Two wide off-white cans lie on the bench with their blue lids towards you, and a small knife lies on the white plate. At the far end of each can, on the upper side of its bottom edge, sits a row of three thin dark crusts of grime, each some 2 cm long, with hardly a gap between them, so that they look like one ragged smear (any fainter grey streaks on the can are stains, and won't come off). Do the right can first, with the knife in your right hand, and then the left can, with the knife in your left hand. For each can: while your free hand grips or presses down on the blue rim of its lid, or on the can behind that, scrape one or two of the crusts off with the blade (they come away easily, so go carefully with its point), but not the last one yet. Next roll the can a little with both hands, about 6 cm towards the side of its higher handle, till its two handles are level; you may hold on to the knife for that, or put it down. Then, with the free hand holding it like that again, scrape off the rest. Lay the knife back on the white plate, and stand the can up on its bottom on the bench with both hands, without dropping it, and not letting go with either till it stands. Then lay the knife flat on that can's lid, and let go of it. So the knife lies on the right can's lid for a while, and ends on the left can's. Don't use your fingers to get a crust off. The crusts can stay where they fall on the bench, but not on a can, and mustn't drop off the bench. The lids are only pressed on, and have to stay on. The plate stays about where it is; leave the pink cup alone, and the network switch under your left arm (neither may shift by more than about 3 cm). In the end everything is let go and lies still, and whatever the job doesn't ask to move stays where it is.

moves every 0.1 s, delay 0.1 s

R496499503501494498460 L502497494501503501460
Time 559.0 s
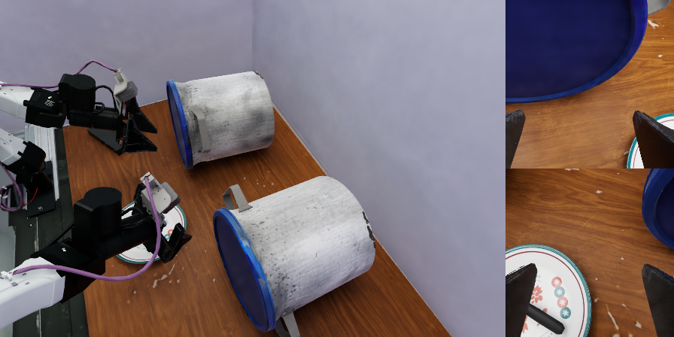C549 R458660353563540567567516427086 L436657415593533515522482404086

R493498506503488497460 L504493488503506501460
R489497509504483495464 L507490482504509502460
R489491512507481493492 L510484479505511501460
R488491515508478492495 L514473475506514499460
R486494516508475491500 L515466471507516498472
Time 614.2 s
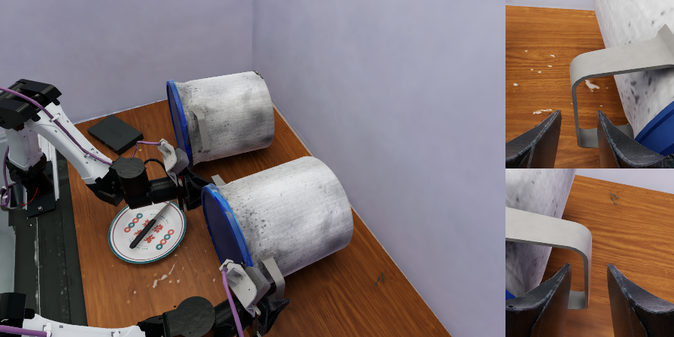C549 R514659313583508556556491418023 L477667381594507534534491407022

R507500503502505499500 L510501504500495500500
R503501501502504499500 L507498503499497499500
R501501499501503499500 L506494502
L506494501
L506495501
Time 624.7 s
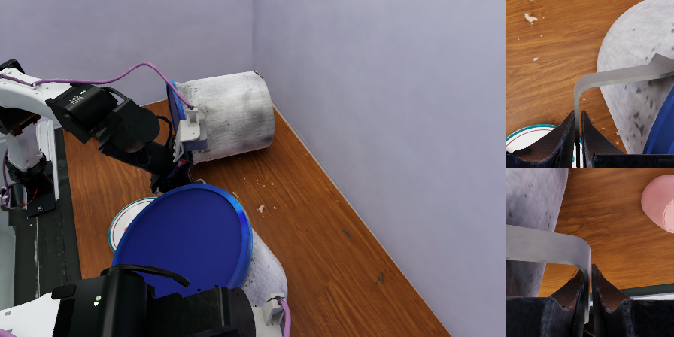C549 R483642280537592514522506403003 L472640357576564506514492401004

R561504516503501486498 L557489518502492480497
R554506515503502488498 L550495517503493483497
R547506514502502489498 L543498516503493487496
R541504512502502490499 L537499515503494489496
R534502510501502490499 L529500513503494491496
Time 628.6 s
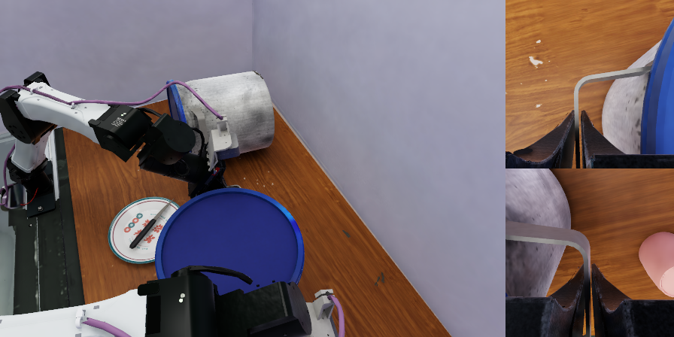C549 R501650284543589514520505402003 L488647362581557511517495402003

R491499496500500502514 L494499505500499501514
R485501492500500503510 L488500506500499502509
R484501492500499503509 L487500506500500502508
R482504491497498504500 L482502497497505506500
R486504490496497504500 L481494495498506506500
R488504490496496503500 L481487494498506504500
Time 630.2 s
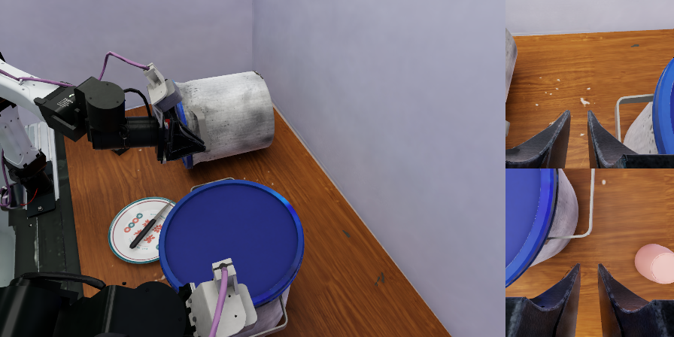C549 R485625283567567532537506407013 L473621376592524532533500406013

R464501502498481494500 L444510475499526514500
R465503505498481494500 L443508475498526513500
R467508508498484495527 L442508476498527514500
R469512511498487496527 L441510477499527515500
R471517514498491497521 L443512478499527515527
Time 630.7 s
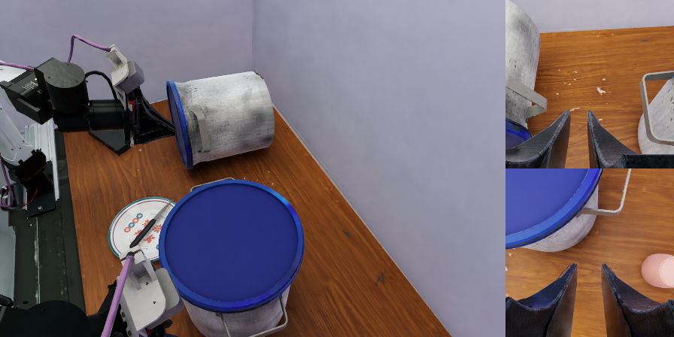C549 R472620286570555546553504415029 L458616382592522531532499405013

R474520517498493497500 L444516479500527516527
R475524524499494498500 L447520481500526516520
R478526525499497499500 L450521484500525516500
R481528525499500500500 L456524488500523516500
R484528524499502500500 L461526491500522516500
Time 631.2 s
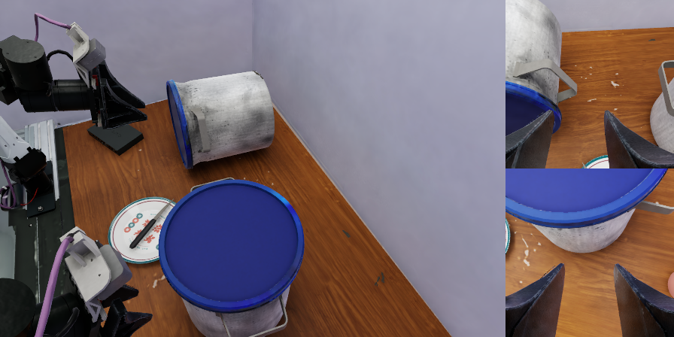C549 R458623297567546558564504423040 L443610390593520531532499405039

R486526523498503499500 L467528494500520516500
R489527522498504499500 L470530496500520516500
R490526522497505498500 L472530495500520516500
R491525521497506497500 L473531495499520516500
R492525521497506496500 L475530494499520515500
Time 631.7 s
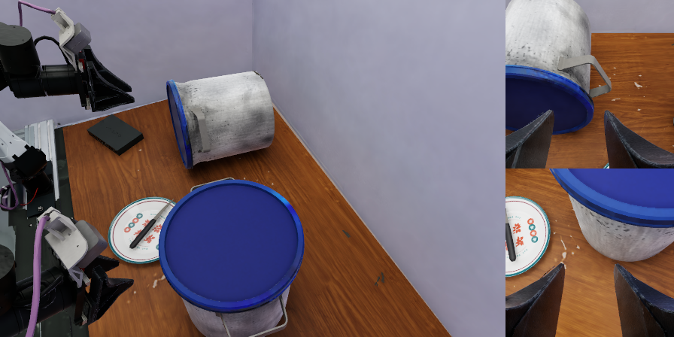C549 R446629312561540568572508431040 L434609403591518538539499408039

R494526521496506496500 L477530492498520515500
R495527521495506496500 L479531490498521515500
R496526522494505495500 L480530489498521515500
R495527525495504494500 L482531488497521515500
R494527526496503493500 L483531486497521515500
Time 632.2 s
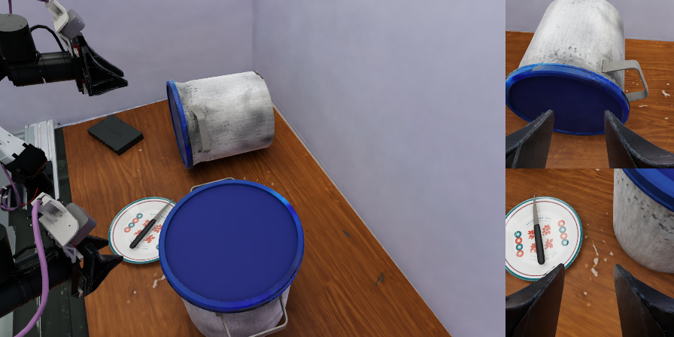C549 R437635324557537574576511436040 L427608416587516546547499412039

R493526527497502492500 L486531484496522514500
R493522527499501491500 L488531483496522514500
R495523529500501490500 L493532477496523515500
R497526530500500490500 L498531470495525515500
R498528531501500490500 L502533464495526516500
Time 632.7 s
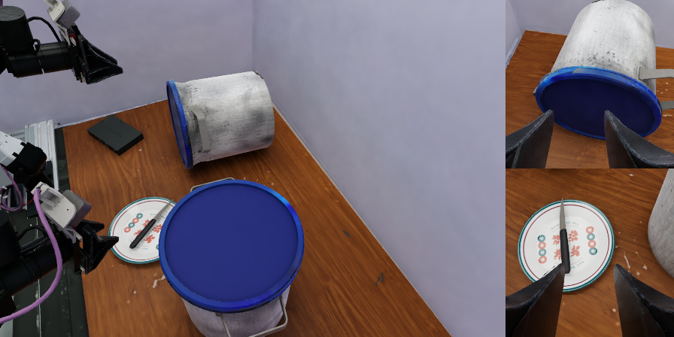C549 R430643338552531579581511442040 L421608427583515554554499416039

R499528532501499489500 L503533462495526516500
R498527532502499489500 L503533461495526515500
R498527533502498488500 L503532459494526515500
R499526531502498488500 L503532459494526515500
R499529529501499488500 L504532459494526515500
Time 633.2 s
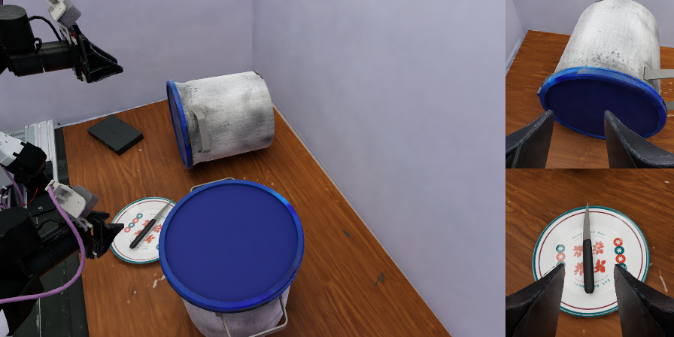C549 R425654352548525584585512448040 L421608428583515554555500416039

R500532526500499489500 L503532459494526515500
R501535524499499489500 L503530460494526514500
R504525514498501490500 L503527463494524513500
R506524510497501491500 L502524467495521511500
R506522507496501491500 L502519471495519509500
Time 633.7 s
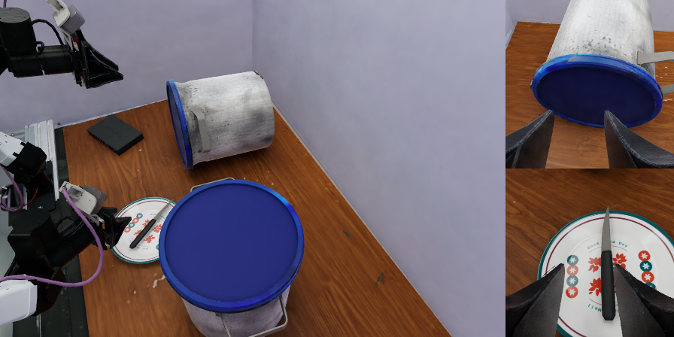C549 R423665363546520587587511452040 L421612425585521548549502413039

R507528506495501491500 L502514474496516507500
R507531501492502491500 L502511478496514505500
R507528498492502492500 L503507482497511503500
R508524497492502493500 L504502486497509501500
R508525496491502493500 L504499490497506499500
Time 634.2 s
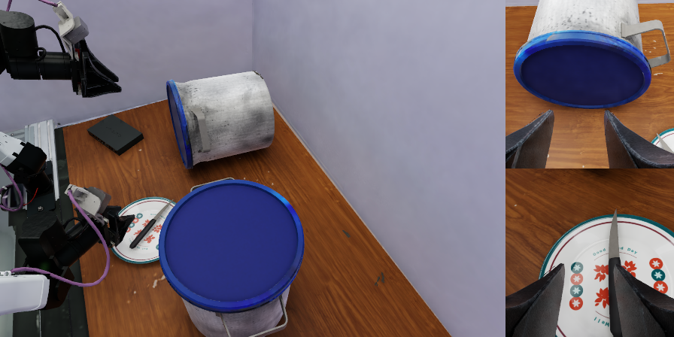C549 R423670367545516588587511453040 L421617420588529538539503408039

R508528495490502493500 L503497493498504498500
R508527494490502493500 L502496497499502498500
R509527494490503493500 L502496499
R509527493490503493500 L501496501
R508526492489503493500 L501496501
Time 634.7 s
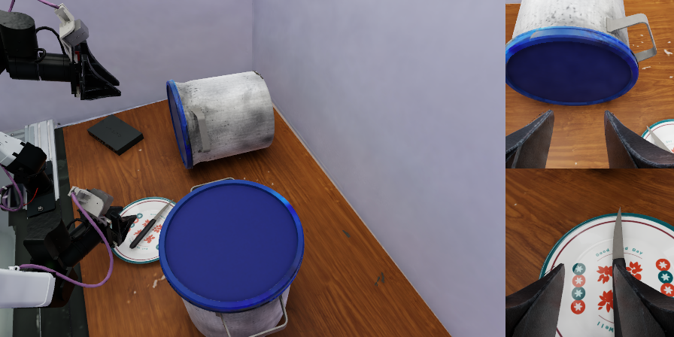C549 R423673369545515588588512453040 L422617418589530533534501406039

R508524491489503493500 L501496502
R508521491489503493500 L501496502
R509520491489503493500 L501496502
R509521490489503493500 L501496502
R509520490489503493500 L501496501
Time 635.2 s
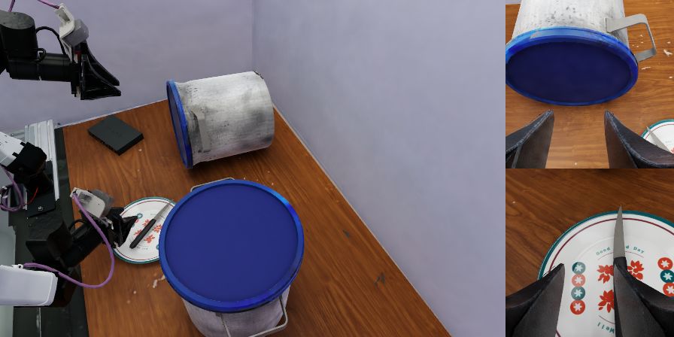C549 R423674369545515588588512453040 L422617418589530533534501406039

R509520490489503493500 L500497501
R509519490489503493500 L500498501
R507515491491503495500
R505511493493502496500
R503507495496501498500
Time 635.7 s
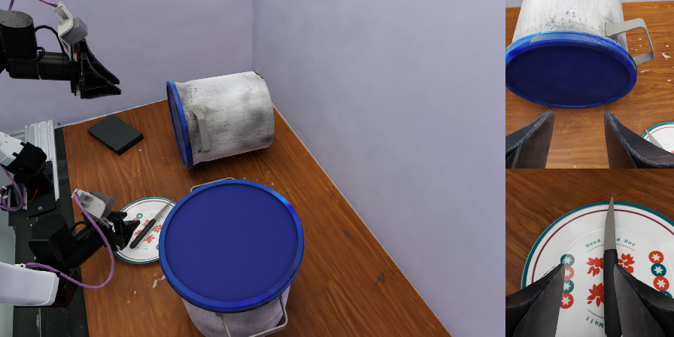C549 R424678367547519586587504451040 L422616418590529533534501406039

R502504497
R500502499
hold
hold
hold
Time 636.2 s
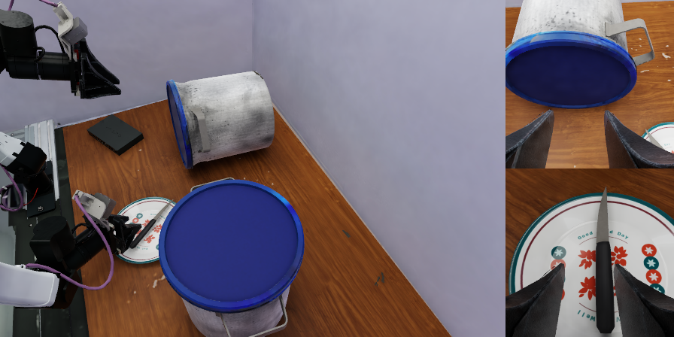C549 R425680366548521585587501451040 L422616418590529533534501406039

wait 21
R500500500
hold
hold
hold
hold
hold
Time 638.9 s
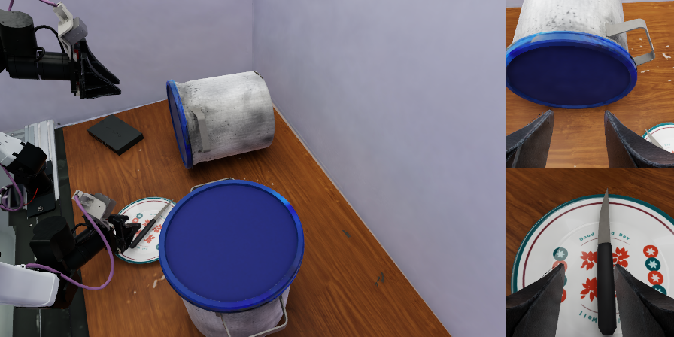C549 R425680366548521585587501451040 L422616418590529533534501406039

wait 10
R510504510502499498500
R520506521505498497500
R520505520505498497500
R517505521506498497500
R510499522508498497500
R507503520506499497500
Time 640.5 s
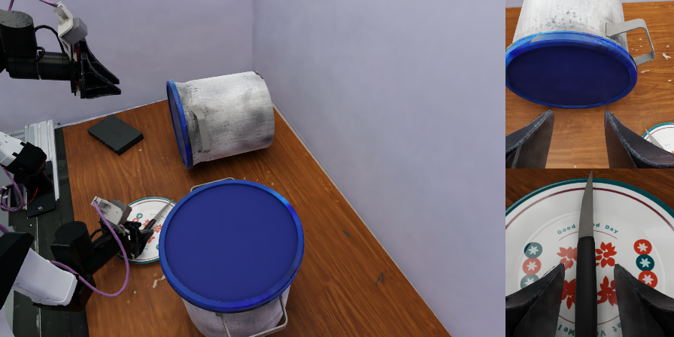C549 R430688368548523585587500451040 L422616418590529533534501406039

R506510514503500498500
R504502511503500498500
R503505506500500499500
R502504504498500499461
R502502503497500499461
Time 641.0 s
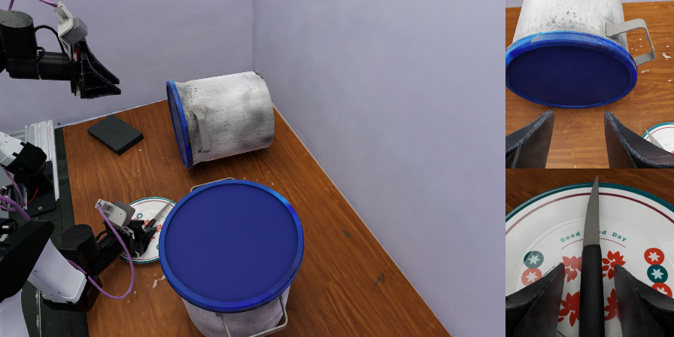C549 R431691371548518586587502451034 L422616418590529533534501406039

R502502503497500499472
R502502503497500499485
R502500503497500499485
R502499503496500499485
R502485503495501499490
R503471503494501499490
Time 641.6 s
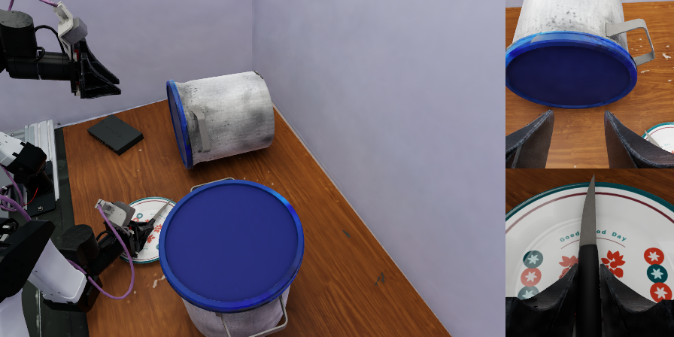C549 R431691370548519586587501451017 L422616418590529533534501406039

R503450502495502500490
R504433502498503499490
R505427497498506499490
R506430490497509500490
R508438480494512500490
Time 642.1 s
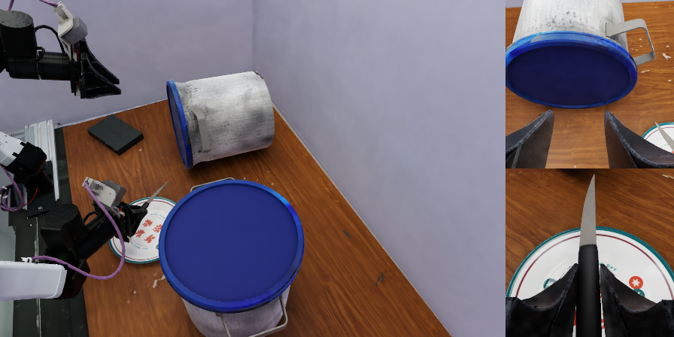C549 R432670370549518585587502450017 L422616418590529533534501406039

R509442474493515501490
R508442470493517501490
R509441468494518501490
R514441464494520501490
R520442461494522501490
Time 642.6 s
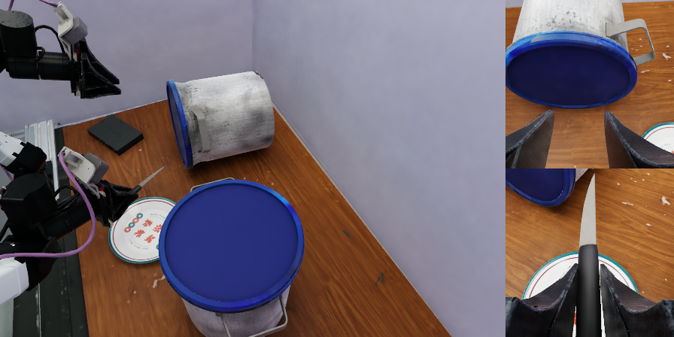C549 R434645363561518577578502438017 L422616418590529533534501406039

R529448457493525501490
R535453455493527502490
R544459452492529502490
R551462449493531502490
R551469455494528502490
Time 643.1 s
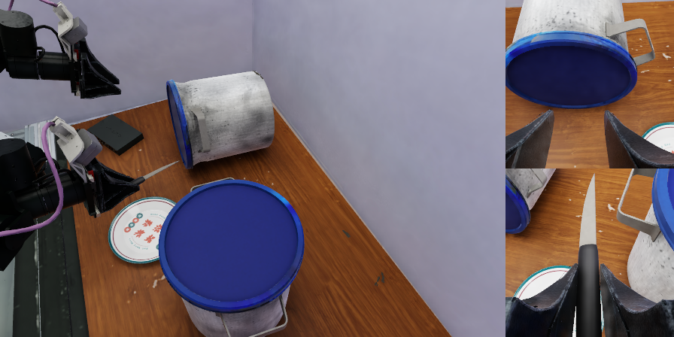C549 R445625352578522558559502419017 L422616418590529533534501406039

R548477462495524501490
R543484469496519501490
R543489472497517501490
R544490475499515500490
R543491479501514499490
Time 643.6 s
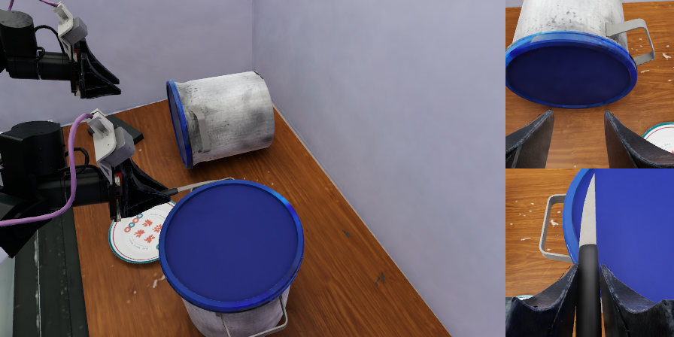C549 R463620341590526534535499406017 L422616418590529533534501406039

R528491487501509499490
R524489491502507498490
R522485493503506498490
R525484492504506497490
R525483491503506497490
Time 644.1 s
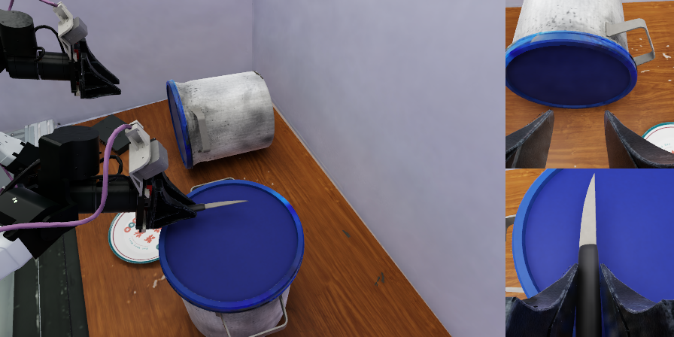C549 R475623335594528521523498403017 L422616418590529533534501406039

R520484494503505497490
R516483496503504497490
R513482497503503497490
R511483496502503497490
R510483494502503497490
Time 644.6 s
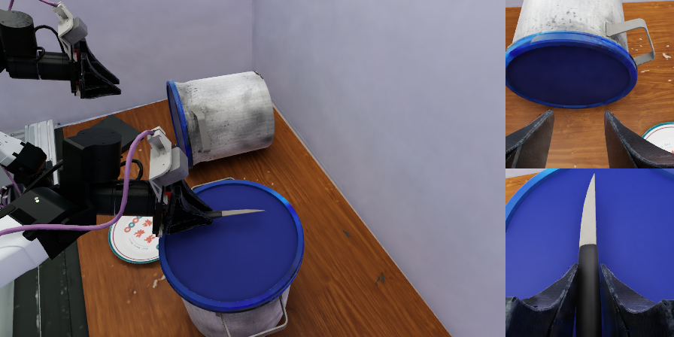C549 R482624333595528516517498401017 L422616418590529533534501406039

R509483493502503497490
R509484493501503497490
R507484495501502497490
R505484497501502498490
R504484498
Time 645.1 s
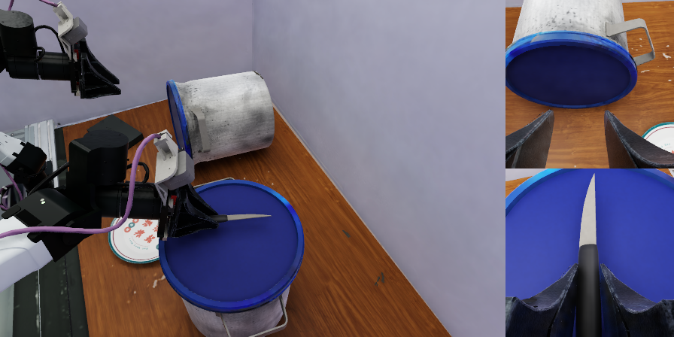C549 R484624331595528513514498401017 L422616418590529533534501406039

R503484498501501498490
R502484497
R502485497
R502486497
R501492497
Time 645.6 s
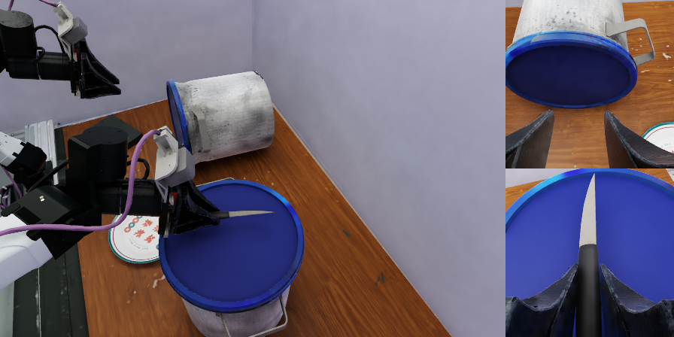C549 R485621331596526513513500401017 L422616418590529533534501406039

R500499497
R499502497
R499502498
hold
hold
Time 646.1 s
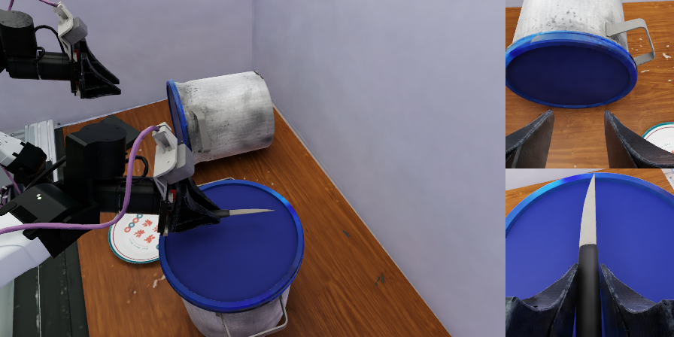C549 R485620331596526513513499401017 L422616418590529533534501406039

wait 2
R497505500503501497490
R495510501505501495490
R495520502504501496490 L501500500
R496526502502500498490 L501500499
R497521504 L504497500500499499500
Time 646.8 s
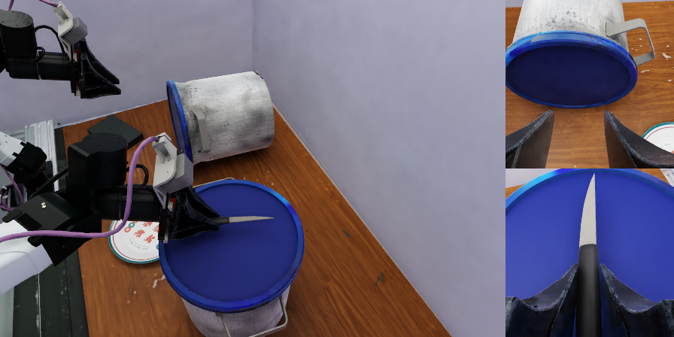C549 R485624329596525511512499401017 L422616418590529533534501406039

R498517504501499500490 L506495500500498498500
R498511504501499499521 L513493487500498497500
R498506504501499499521 L521491474499500495500
R497505504501499499519 L526488463499501494500
R497506503 L528486463498500492500
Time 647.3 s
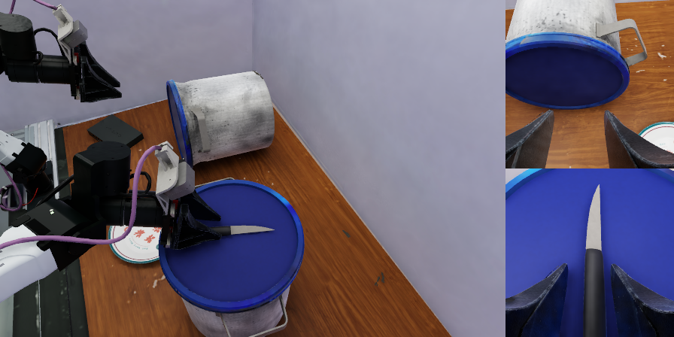C549 R485627330596525511512499401036 L424616413591529532532502405039

R497506502 L527487464498499492500
R496505502 L526487464498499492500
R495502502 L525485464498500491500
R495500501 L526485463498500491500
R493495500 L527487463498501492500
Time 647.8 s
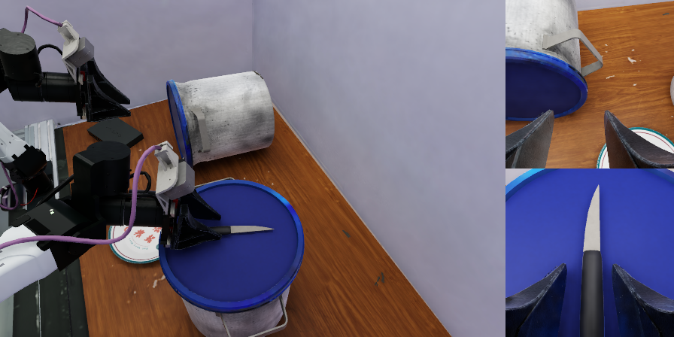C549 R485627330596524511512499401037 L434615396593526527527503404039

R492491499 L527489461498501493500
R491482496 L527489460498502493500
R490473494501498499500 L526489459498502493500
R491472488501497500500 L526489459498502494500
R491477484500496501500 L526490459498502494500
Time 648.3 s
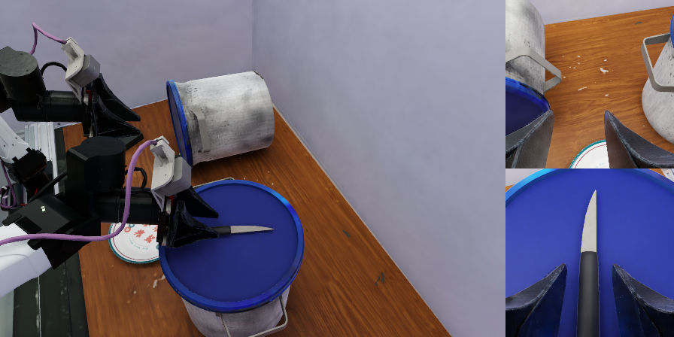C549 R484623329596524511512499401037 L443614381595522522522503402039

R492487478498495502500 L526490459498502494500
R494495476497493503500 L525492459498502494500
R496499470497493503500 L525493458499503495500
R496503467497491504500 L525492458499503495500
R497508464496491504500 L525493457499503495500
